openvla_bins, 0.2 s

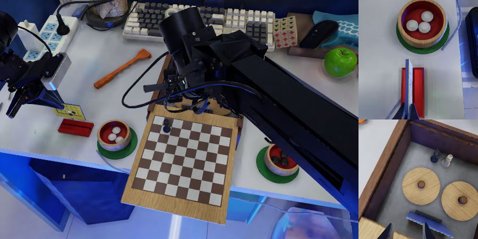R 15 -66 602, -10 -3 99, 99 -14 10, 25. L -258 -33 651, 56 56 61, -19 80 -56, 3. Camera 605, 0 -58 -82

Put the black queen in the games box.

119 142 114 126 128 126 75 128 128 128 128 128 128 0
